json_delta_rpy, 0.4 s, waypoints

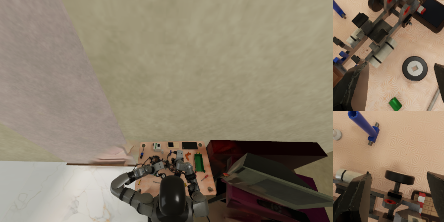R 323 -43 85, 53 10 -84, -9 -98 -18, 53. L 238 74 104, 27 -60 -75, -93 -36 -5, 61. Camera -55 50 1145, 64 0 -77, 2 -100 2

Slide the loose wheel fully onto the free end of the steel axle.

{"right": {"position": {"x": -3.6, "y": 4.0, "z": 12.2}, "rotation": {"roll": -1.0, "pitch": -5.9, "yaw": 17.8}, "grip": 0.66}, "left": {"position": {"x": -33.9, "y": 2.9, "z": -26.5}, "rotation": {"roll": -6.1, "pitch": -1.9, "yaw": 18.0}, "grip": 0.78}}
